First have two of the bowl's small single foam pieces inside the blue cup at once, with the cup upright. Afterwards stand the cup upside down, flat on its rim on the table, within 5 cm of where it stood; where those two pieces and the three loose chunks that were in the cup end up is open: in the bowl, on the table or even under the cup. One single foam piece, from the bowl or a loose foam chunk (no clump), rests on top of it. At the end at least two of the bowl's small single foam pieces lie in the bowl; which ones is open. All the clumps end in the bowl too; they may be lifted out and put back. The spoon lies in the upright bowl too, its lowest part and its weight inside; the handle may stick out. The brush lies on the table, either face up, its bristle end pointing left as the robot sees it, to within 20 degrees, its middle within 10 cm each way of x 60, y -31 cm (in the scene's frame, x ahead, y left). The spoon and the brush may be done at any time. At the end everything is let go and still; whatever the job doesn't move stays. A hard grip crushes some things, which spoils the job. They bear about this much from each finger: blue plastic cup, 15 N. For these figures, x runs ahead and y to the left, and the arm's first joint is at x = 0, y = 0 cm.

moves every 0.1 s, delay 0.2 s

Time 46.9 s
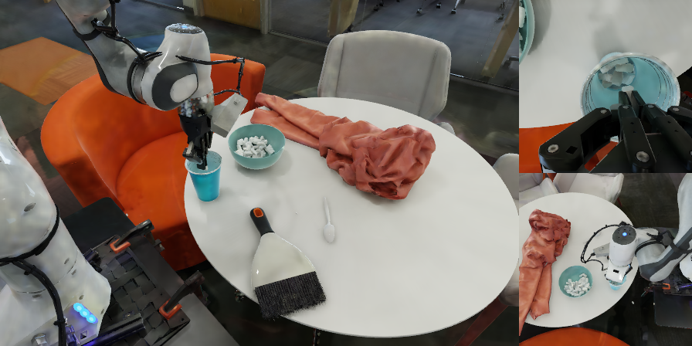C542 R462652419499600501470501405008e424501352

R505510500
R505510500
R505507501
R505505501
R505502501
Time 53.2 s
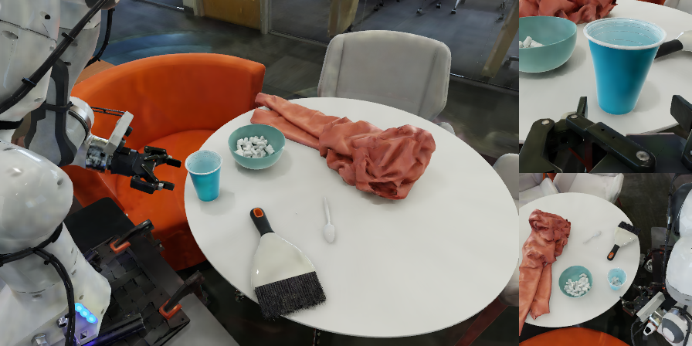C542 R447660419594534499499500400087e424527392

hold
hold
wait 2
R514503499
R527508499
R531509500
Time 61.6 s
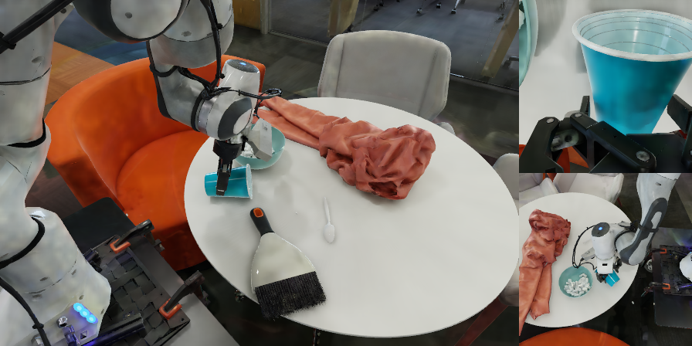C542 R473669419483599500498500400082e458516348

R499498497501501472500
R499497497502501473500
R498498497503501474500
R497499497503501475500
R496502496503502476500
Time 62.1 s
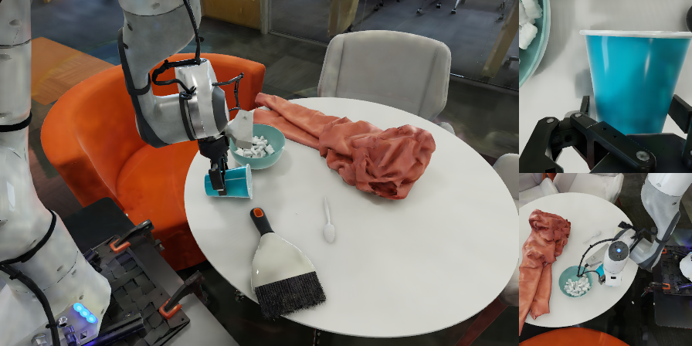C542 R476669419518598497500497400082e446512360

R498504494502502476500
R499505494502501475500
R500506494502501475500
R499508493501500476500
R497511492501500477500
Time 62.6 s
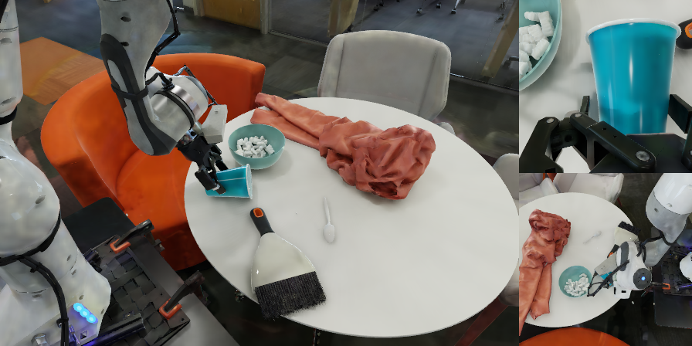C542 R477667420552586498498499400082e435511368

R495514493501500485500
R494516493501499493500
R496516493
R498515492
R498515493
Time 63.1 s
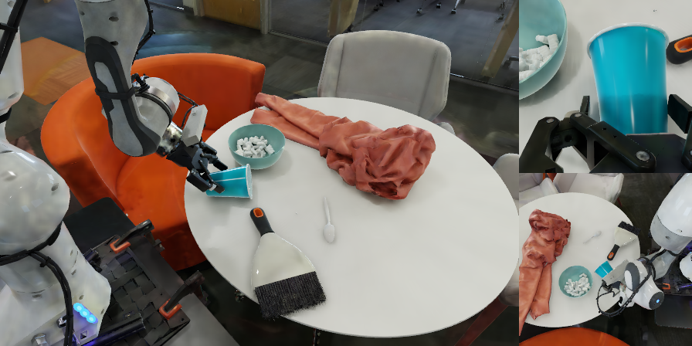C542 R477666420572570498497500400082e430513374

R497515493
R497514492
R498511493
R498507496
R498503499
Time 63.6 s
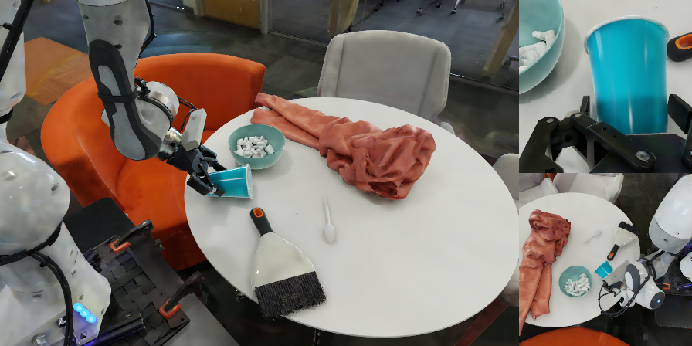C542 R477669419572570499498500400082e431514376

R498500501
R498499502
R499498502
R499498502
R500497502
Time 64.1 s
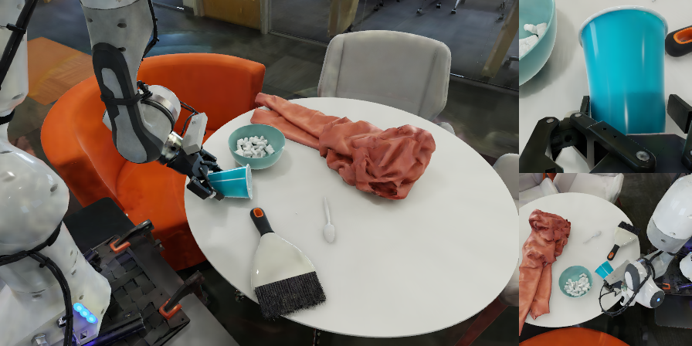C542 R477670418571571499498500400082e432514376

R500497502
R500497502
R500497501
R500498501
hold
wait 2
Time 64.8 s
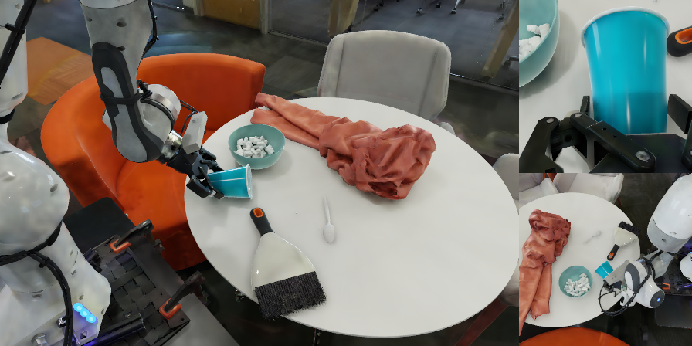C542 R477669419571571499498500400082e432514376

hold
R500500499499500500485
R500500499499500500485
R500500499499500500488
hold
R499502498
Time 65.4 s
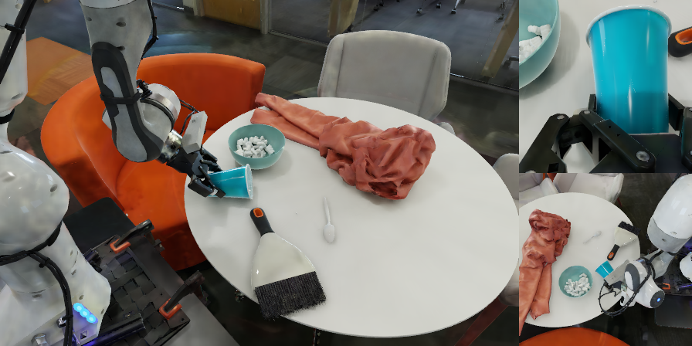C542 R477669419571571499498501400069e432514376

R499502498
R499502498
R499502498
R500501498
hold
hold
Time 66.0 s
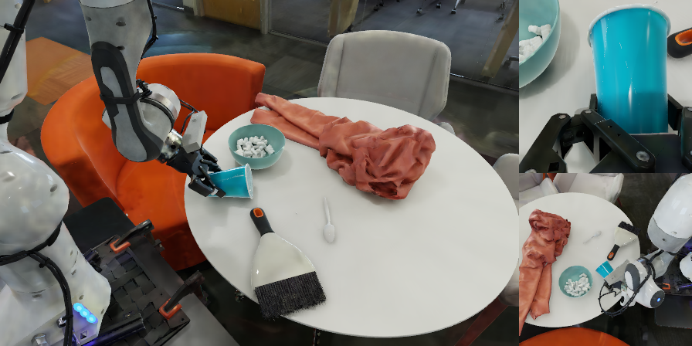C542 R477669419571571499499500400068e432514375

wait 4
R501491500500501508500
R503481500500501515500
R511475501501500521500
R521469501502499522500
R520472500502499518500
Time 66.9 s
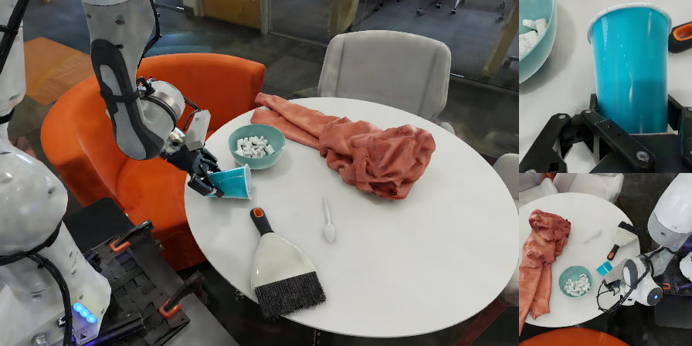C542 R476668418561579497497498400068e433512371

R514479500502499513500
R506486501502499510500
R500491501501498509500
R500492500501498509500
R502491499501499509500
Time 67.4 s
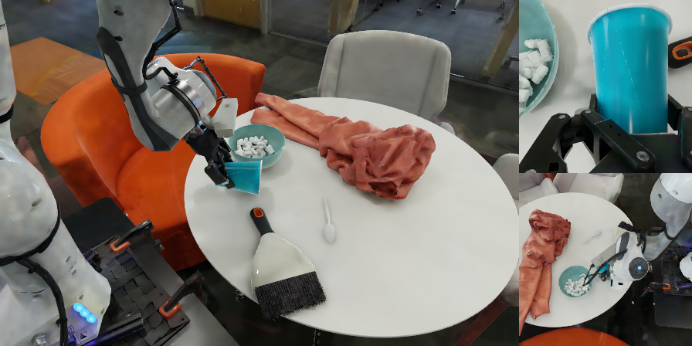C542 R482662419544590498497499400068e435508362

R504490498501499509500
R504490498501499509500
R503490498501499508500
R502490498501499508500
R500490498500498508500
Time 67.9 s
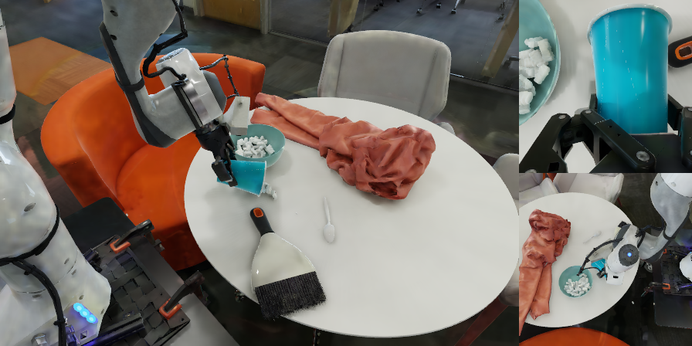C542 R484660419533594498497499400068e437507360

R500490498500498509500
R500490498501498509500
R501490498501499508500
R503488497500499511500
R504486497500499513500
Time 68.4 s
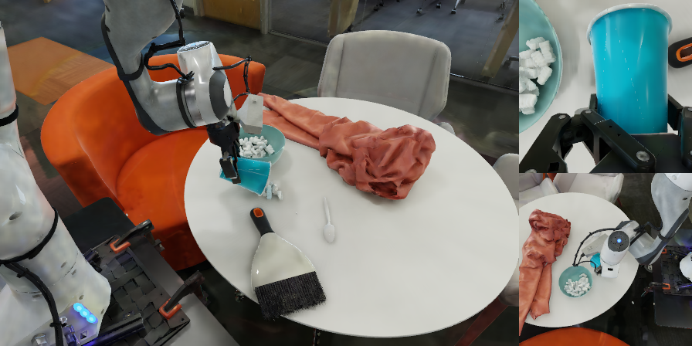C542 R486658419520598500497500400068e438506356

R508483496499498518500
R512479497498498520500
R515477500498498523500
R516477503499498524500
R515478505500498526500
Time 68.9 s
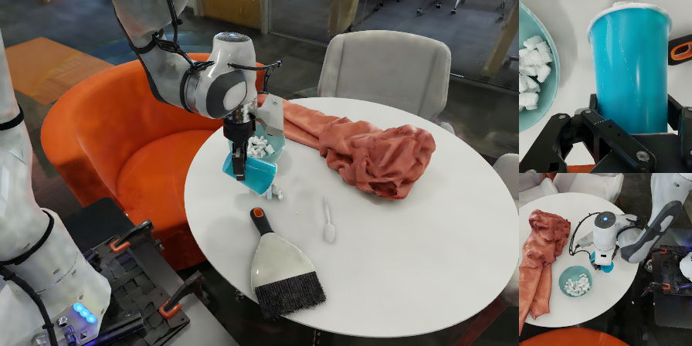C542 R489653417497600501496500400068e441506351

R515481507500498527500
R515484509500498528500
R516485510500498528500
R512492511500499521500
R507497510500499513500
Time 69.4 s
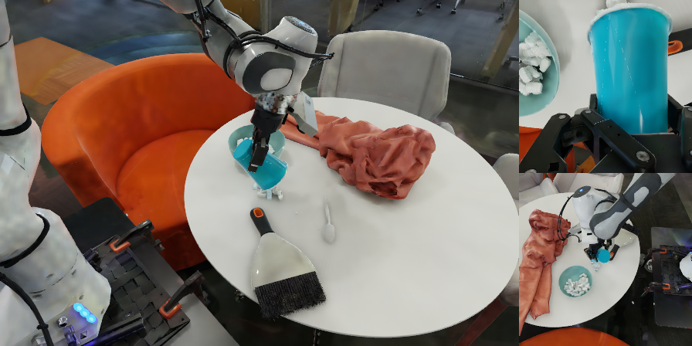C542 R495645416470595501497500400068e447508348

R501501508500499508500
R497501506499499505500
R496499504498499504500
R497498503498499503500
R498499502
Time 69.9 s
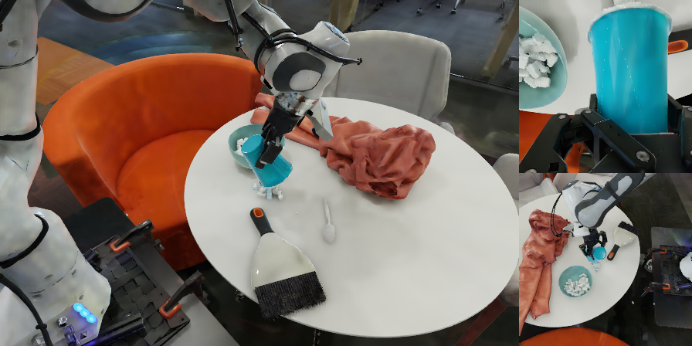C542 R498644417458591502497501400068e455514348

R500500502
hold
hold
hold
hold
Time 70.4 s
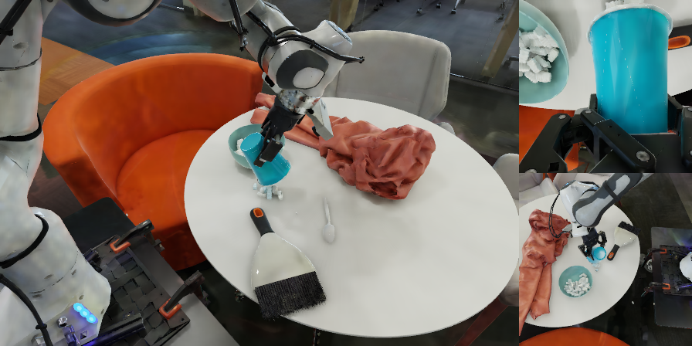C542 R497643418455589501498501400068e456515349

R501501498
R501501497
R502501497
R502500497
R501500498
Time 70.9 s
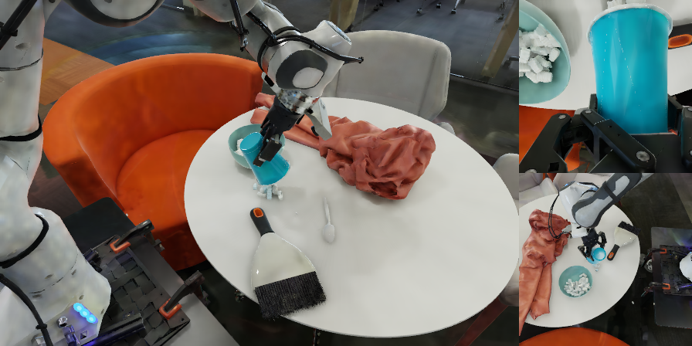C542 R497643419455589501498500400068e457515349

hold
hold
R485500500501502505500
R469501500502505511500
R468501501502506512500
R459502501503507514500
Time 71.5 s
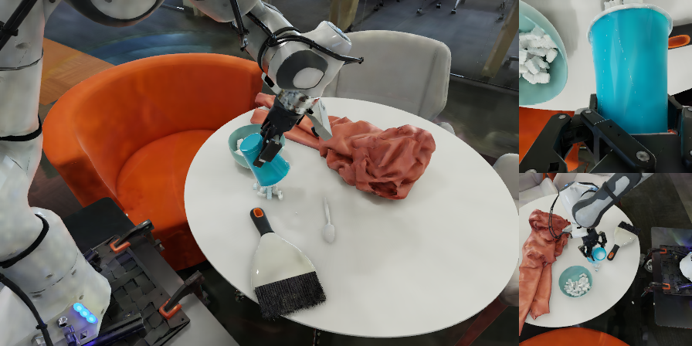C542 R495643418453588501497499400068e457515349

R454503501503508517500
R460502501503507514500
R458502501504508516500
R454500502505509517500
R461499501505508515500
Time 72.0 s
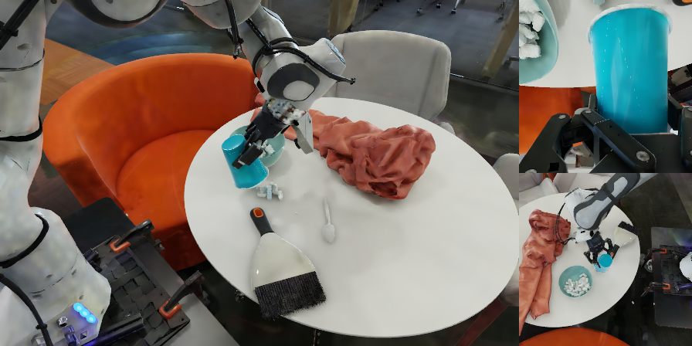C542 R483644419441580505490498400068e457515349

R458500501505508516500
R456500501506508517500
R463500502506507514500e511505484
R470508501505506511500e515509485
R477512502505505509500
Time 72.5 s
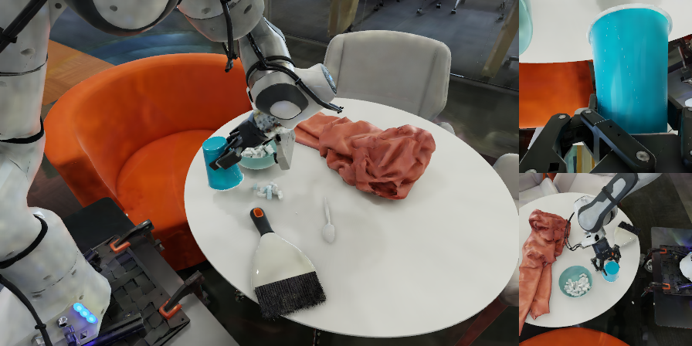C542 R467646419427567513481497402068e460517347

R481516504505505507500
R484517506505505505500
R488512506505504503500
R492510506505503502500
R496508505505503501500
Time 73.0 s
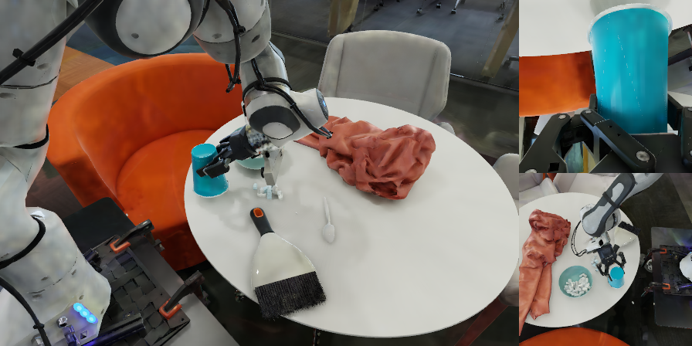C542 R461651418421560515478496403068e464520346

R497508505504503500500
R498509505504502500500
R499509504504502500500e511509489
R499510504504502500500e512510488
R500509503504502500500
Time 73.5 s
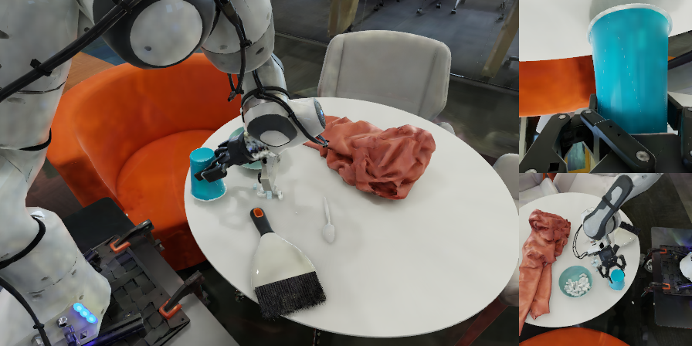C542 R460654419421559516477496403068e467523345

R500506503504502500500
R500503503503501499500
R500501504503501499500
R500500504503501498500
R500499504503501499520
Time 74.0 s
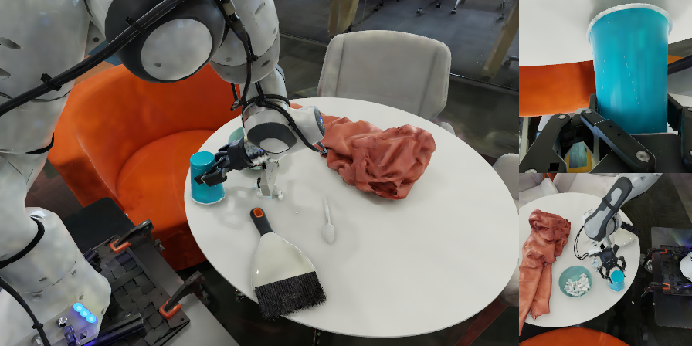C542 R460656419421558517476497403068e469525344

R500500502502501499520
R499501499502500500517
R498501498501500500508
R498501498
R498501499
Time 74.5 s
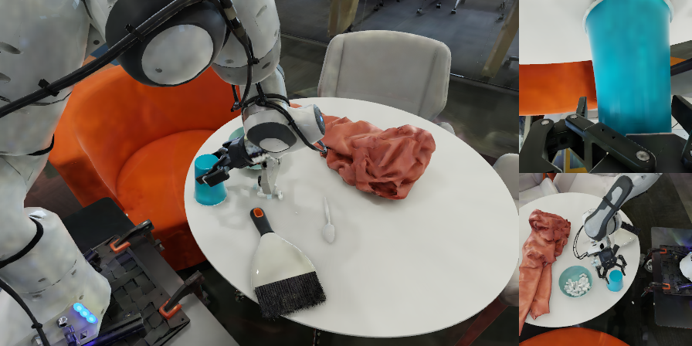C542 R460656420421559519475499403088e469525343

hold
hold
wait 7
R518485496
R536471492
R543453490498500494472
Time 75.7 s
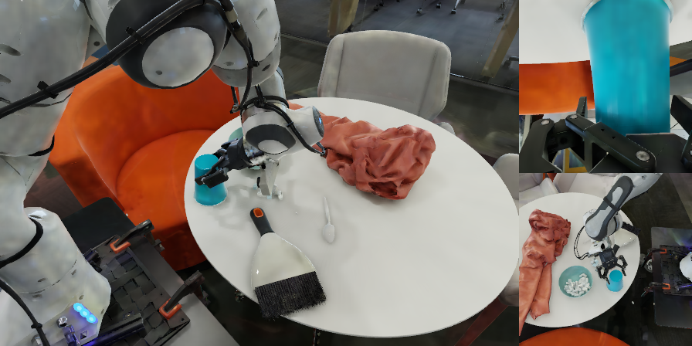C542 R460656420421559520476500403088e468524342

R542440489496500488472
R531431491494500482476
R518425493492499477485
R513430493490499475495
R511437490489500474500
